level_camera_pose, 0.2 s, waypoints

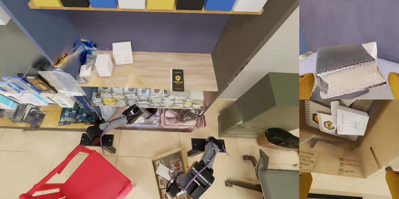R 213 1170 -86, 20 93 -31, 87 -2 49, 93. L -57 1205 646, -52 6 85, 86 2 52, 93. Camera 1464, 0 89 46, 100 0 0
R553793229520593469587498549093 L486801412448506585586502552093

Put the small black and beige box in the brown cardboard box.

R553793229519593469587499550093 L485804411450506586587504550093
